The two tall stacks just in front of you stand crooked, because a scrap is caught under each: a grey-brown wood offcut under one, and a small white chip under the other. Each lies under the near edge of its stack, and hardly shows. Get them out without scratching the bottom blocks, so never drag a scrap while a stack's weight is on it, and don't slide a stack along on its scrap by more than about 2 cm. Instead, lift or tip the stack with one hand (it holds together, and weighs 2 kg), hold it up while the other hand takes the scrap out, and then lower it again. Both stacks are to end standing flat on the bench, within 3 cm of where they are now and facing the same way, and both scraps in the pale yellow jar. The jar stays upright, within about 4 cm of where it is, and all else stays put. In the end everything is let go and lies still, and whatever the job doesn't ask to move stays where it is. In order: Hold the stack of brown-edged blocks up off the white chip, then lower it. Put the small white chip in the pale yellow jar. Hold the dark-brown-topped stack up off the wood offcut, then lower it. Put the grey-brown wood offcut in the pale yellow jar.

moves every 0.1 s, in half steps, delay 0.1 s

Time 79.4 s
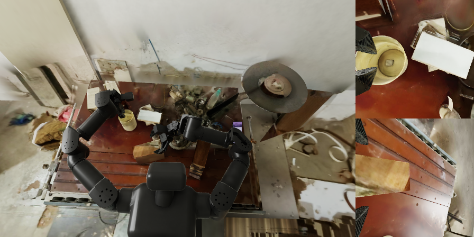C562 R465782354429569482474498597095e585734329 L419786414511599509518507402024e386725329

R503512498
R503508500
R500504500
R500504500
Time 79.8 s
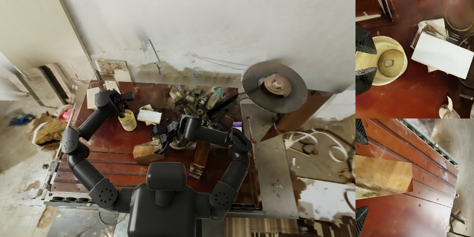C562 R465783354430569482475500597095e585734329 L419786414511599509518507402024e386725330

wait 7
R503498500e503498498
R508492501504494502500e509490498
R520482503508488501500e516476495
R535476506513482500500e524464492
R545468506516476501500e529454488
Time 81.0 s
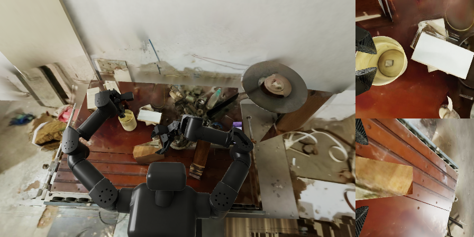C562 R468781353431569479466495594095e588730328 L419786414511599509518507402024e386725330

R561468504518472497500e535446484
R577468502521470494500e539442478
R593468497521466492500e541438472
R610470493522462486500e542438466
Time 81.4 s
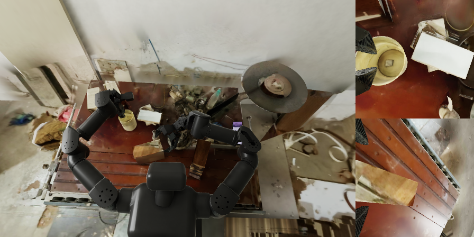C562 R480776351437573473448487584095e593722325 L419786414511599509518507402024e386725330

R621474491524460482500e541440462
R633476490523462480500e542444456
R642480488520462477500e541448452
R644482492521464474500e537454452
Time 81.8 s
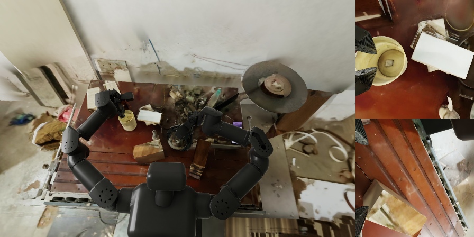C562 R504772347457584467423484562095e601711317 L419786414511599509518507402024e386725330

R641482494518468474500e534462452
R634482494516472475500e531468454
R619484495515476476500e526476458
R600486497513480480500e521482464
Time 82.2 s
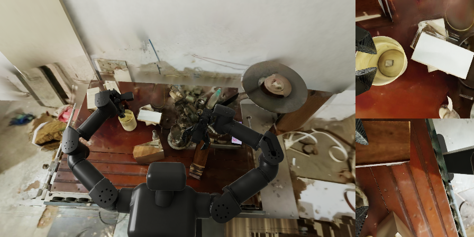C562 R532769345481593470409494540095e607704309 L419786414511599509518507402024e386725330

R573490497509484486500e515488474
R544492499506492491500e508492484
R518494501e504496492
R508496501
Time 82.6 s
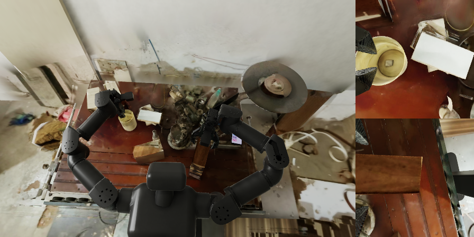C562 R544768344492596473405501532095e610702304 L419786414511599509518507402024e386725330

R504498499
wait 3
R500512497
R499524496
R498530491497502500500
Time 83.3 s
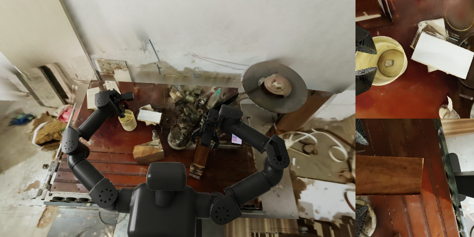C562 R544769344492596474405501531095e610702304 L419786414511599509518507402024e386725330

R497530490
R497530490e497494500
R497528490497502502500e497492500
R500526493
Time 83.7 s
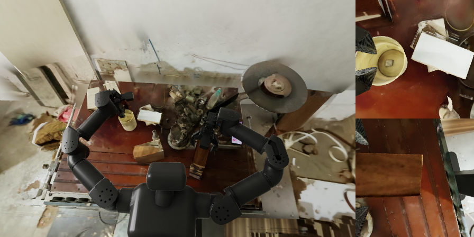C562 R544776342491596473406501533095e611703304 L419786414511599509518507402024e386725330

R497526492
R496528491
R497528490
R497530490
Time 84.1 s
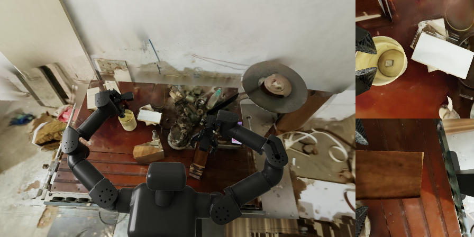C562 R544780341491596473406501533095e611703304 L419786414511599509518507402024e386725330

R497530490
R496530488
R498520491
R500512493
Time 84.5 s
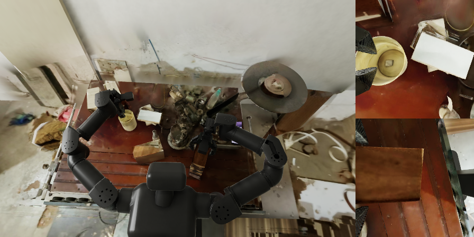C562 R543785340491596473406501533095e611705304 L419786414511599509518507402024e386725330

R499510496
R498508497500500500460
R499504498500500500460
R499502498500500500460
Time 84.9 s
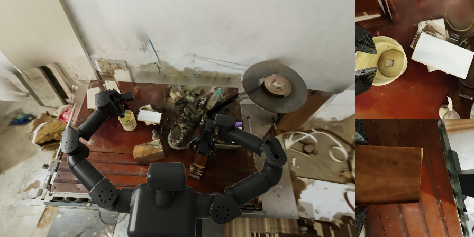C562 R543787339491596473406501533086e611705304 L419786414511599509518507402024e386725330

R499502498500500500460
R499500498500500500460
R499500498500500500460
R498496501
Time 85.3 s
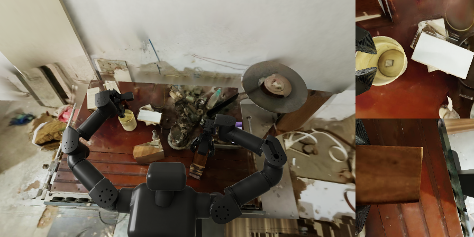C562 R543787339491596473406501533081e611705304 L419786414511599509518507402024e386725330

R498490507503498500490
R496480501507498500490
R494470495512498499490
R492464493513500500490
R491462494514500499490
R494462495516500498490
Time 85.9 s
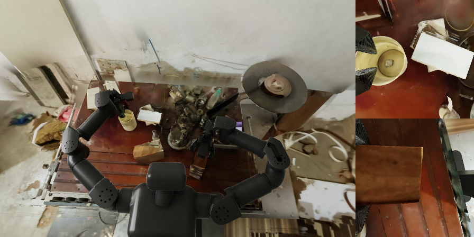C562 R543783337493598479406501533081e613704301 L419786414511599509518507402024e386725330

R492464493514498499490
R505474496508498501490
R519484498
R527490500
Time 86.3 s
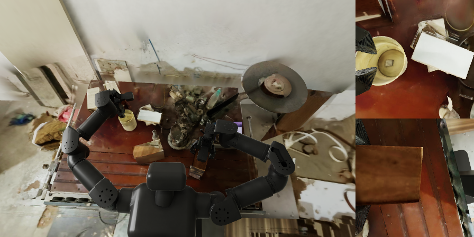C562 R544780335495598483405500532081e615704296 L419786414511599509518507402024e386725330

R526490498
R525490496
R519490498
R519490498
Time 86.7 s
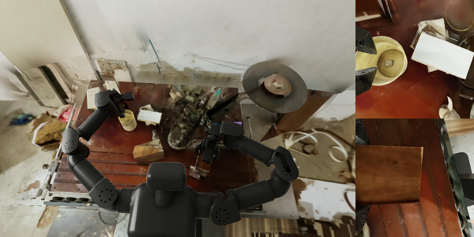C562 R549780333494598483405500532081e618706292 L419786414511599509518507402024e386725330

R520490497e508498477
R523490498e509498476
R522488499
R520488500
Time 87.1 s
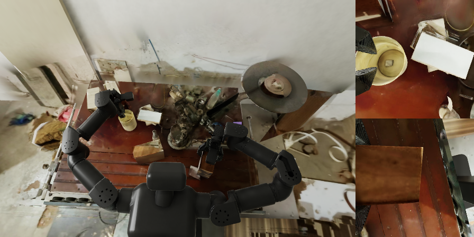C562 R554780331494598483405500532081e619707287 L419786414511599509518507402024e386725330

R517492500503498500490
R511492502
R512490503
R512490503
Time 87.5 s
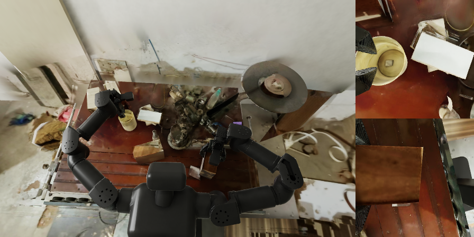C562 R557780330495598483405500531081e621708284 L419786414511599509518507402024e386725330

R512490503
R510490503
R510490503
R508492504
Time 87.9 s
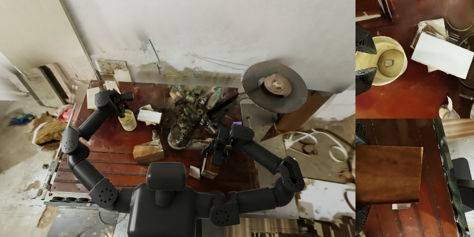C562 R559780329495598483405500531081e621710282 L419786414511599509518507402024e386725330

R508492504
R508492504
R508490504
R508490504
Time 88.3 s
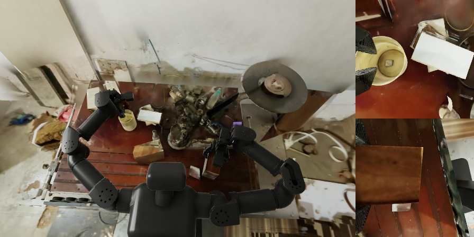C562 R561780329495598483405500531081e622711280 L419786414511599509518507402024e386725330

R508490504
R508492504
R508492504e500492490
R510492503e500492490
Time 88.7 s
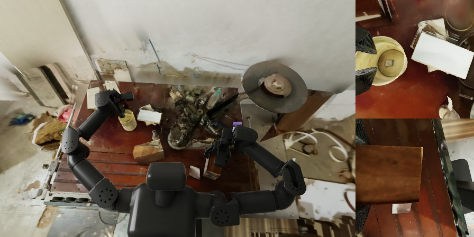C562 R563780328495598483405500531081e622711279 L419786414511599509518507402024e386725330

R508486507
R504486509
R500490507
R499492506
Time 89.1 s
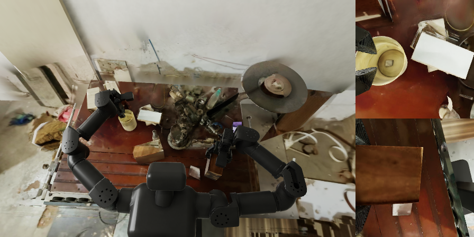C562 R564780328495598483405500531081e622711278 L419786414511599509518507402024e386725330

R499492506
R498492507
R498492507
R498492507
R498492507
R498492507
R498492504
R498494504
R498496501
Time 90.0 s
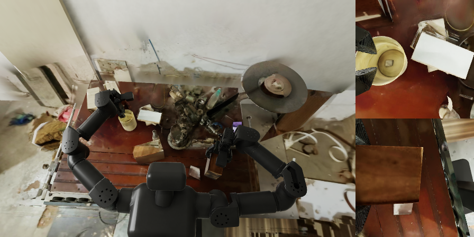C562 R564779329495599484405500531081e622711277 L419786414511599509518507402024e386725329

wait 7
L523498480499504498506
L546498461498508494506
L557496449497512492505
L534496469499508496500
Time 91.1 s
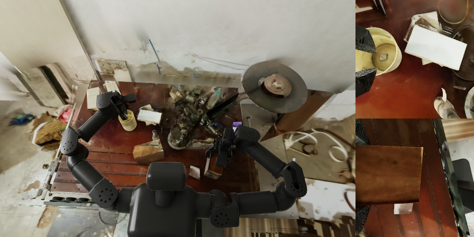C562 R564779329494599484405500531081e622711277 L425786409514599507514505401028e385725328

L537496470499508496506
L547496459498508494506
L557494452498510494505
L536496468499508496500
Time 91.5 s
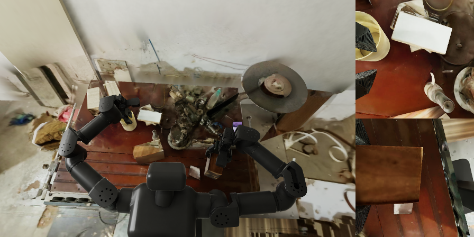C562 R564779329494599484405500531081e622711277 L434785402518598505509503400033e383725327

L537496470499508496506
L546494461499508496506
L558492454499510496505
L537494470499508496500
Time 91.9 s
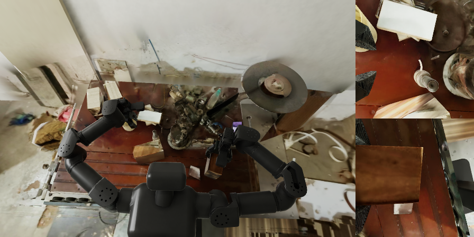C562 R564779329494599484405500531081e622711277 L443784394521598503503502400039e383726326

L537496470499508496506
L546496461501508494506
L558494451501510494505
L539496468499508496500
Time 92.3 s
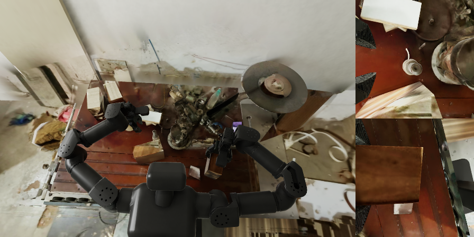C562 R564779329494599484405500531081e622711277 L452784387525597501497502400044e383726326

L539496468499508496506
L547496459499508496506
L560494450499512496505
L539496468500508497500
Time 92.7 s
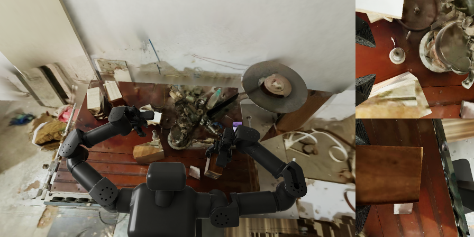C562 R564779329494599484405500531081e622711277 L461783379528596498492501400049e384727327

L536498468500508497506
L545500456499508496506
L555498446498512494505
L536498465499508496500
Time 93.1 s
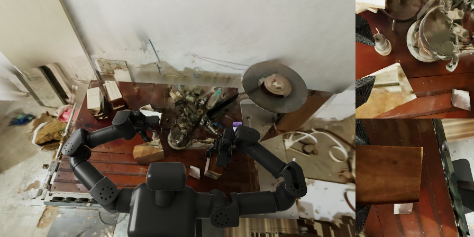C562 R564779329494599484405500531081e622711277 L469783371530595496486501401054e387729329

L534502465500508497506
L542506453499510496506
L552506443498512494505
L534504465499508496500
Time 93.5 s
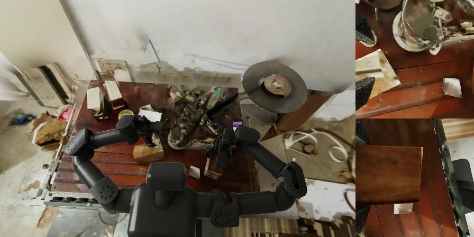C562 R564779329494599484405500531081e622711277 L477784362532594494479500402059e389732331

L532508463500508497506
L538514454499510496506
L547518439498514494505
L530514463499508496500
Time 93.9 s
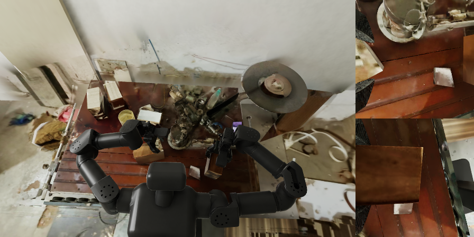C562 R564779329494599484405500531081e622711277 L485786354535593491473501404064e393735333

L530518463498508497506
L536526458499508496506
L543532445499510496505
L528522461498508497500
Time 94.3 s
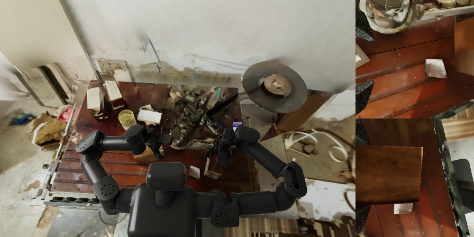C562 R564779329494599484405500531081e622711277 L492790346537592489468501405070e397741334

L530526467498506497506
L539536466499506498506
L547546452496510498505
L530530470497506500500
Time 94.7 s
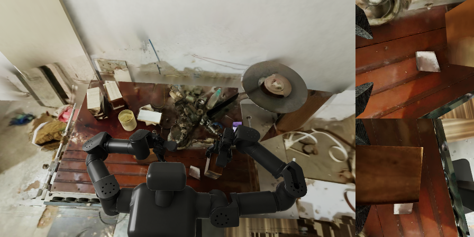C562 R564779329494599484405500531081e622711277 L501797338539591486462502407075e403747336

L531532474497504500506
L545538476499504498506
L552546466497506500505
L533532478e533512508
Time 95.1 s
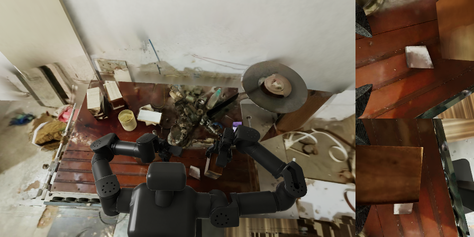C562 R564779329494599484405500531081e622711277 L509803333539591484460501409081e411753337

L536530481498502501506
L549534488500500500506
L556538481498502501505
L535530484
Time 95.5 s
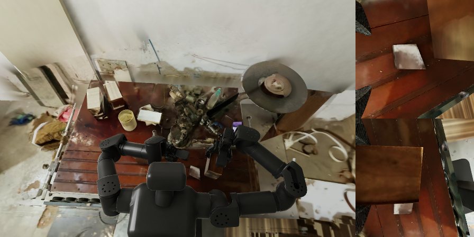C562 R564779329494599484405500531081e622711277 L517809331539590484459501409085e418756338

L530522490500502503506
L531522494500500503506
L530520493498500501505
L522518493
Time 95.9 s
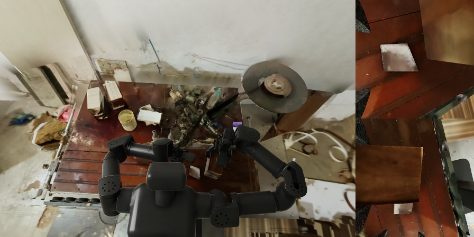C562 R564779329494599484405500531081e622711277 L525813328538591483458500409091e426758338

L519514496e516496505
L515512496e515492506
L511506502
L509506498
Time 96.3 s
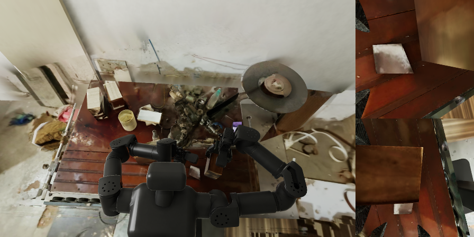C562 R564779329494599484405500531081e622711277 L528815328538591482459500409092e430759338

L509506498
L507508500
L509508498
L508508497
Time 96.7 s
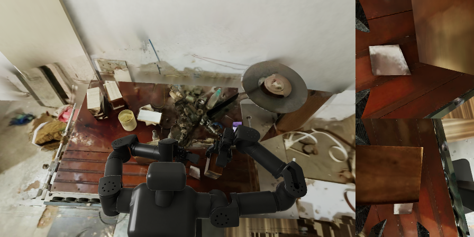C562 R564779329494599484405500531081e622711277 L530816328538591482459500409092e431759338

L503504498e505490506
Le502488506
L498500507
L497502502
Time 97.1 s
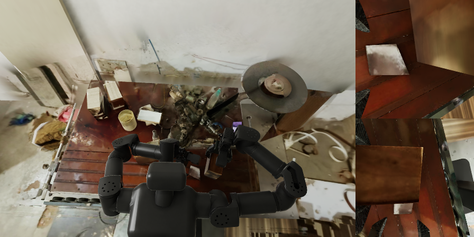C562 R564779329494599484405500531081e622711277 L531817327538591482458500409092e432758339

L496504501
L497502500
L497502500
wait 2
L508526494501498502500
L519550488501494502500
L518558481
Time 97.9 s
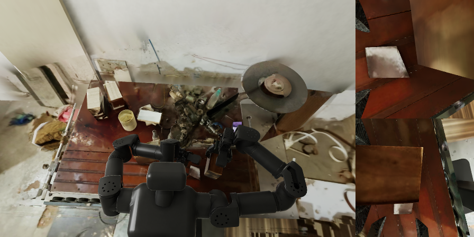C562 R564779329494599484405500531081e622711277 L532819328539591484460501408092e433759338

L516552485
L511534492
L505520494
L502508499500500500460
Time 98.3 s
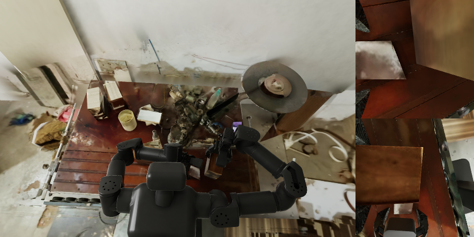C562 R564779329494599484405500531081e622711277 L535828325538591484461500408092e436764336

L500504500500500500460e498494504
L500502500500500500460
L498500504501500502460
L497502502500500500460
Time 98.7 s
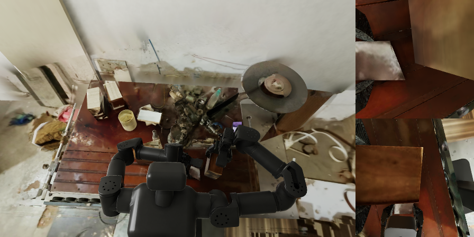C562 R564779329494599484405500531081e622711277 L536828325538591484461500408065e436763336

L498502501500500500460
L498502501500500500460
L488456504
L479412508
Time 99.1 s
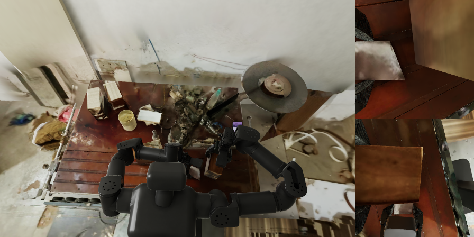C562 R564779329494599484405500531081e622711277 L534827324537591482461498408065e435762337

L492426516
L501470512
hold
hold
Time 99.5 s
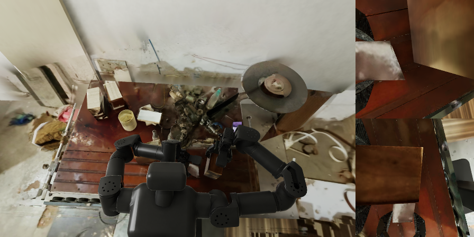C562 R564779329494599484405500531081e622711277 L533817326538591484461500408065e432758339

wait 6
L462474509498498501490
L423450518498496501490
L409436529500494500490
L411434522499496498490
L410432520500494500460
